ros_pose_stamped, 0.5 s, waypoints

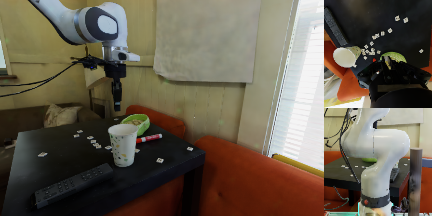R 528 50 135, -1 -1 -100, 58 82 -1, 17. Camera 132 -439 301, 79 56 -26, 58 -81 4
pose: {position: {x: 0.5278, y: 0.0498, z: 0.1349}, orientation: {x: -0.304, y: -0.953, z: 0.005, w: 0.002}}
gripper: {position: 0.0174}

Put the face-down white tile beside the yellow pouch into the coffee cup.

pose: {position: {x: 0.4549, y: -0.0582, z: 0.1746}, orientation: {x: -0.208, y: -0.978, z: 0.002, w: 0.004}}
gripper: {position: 0.0001}
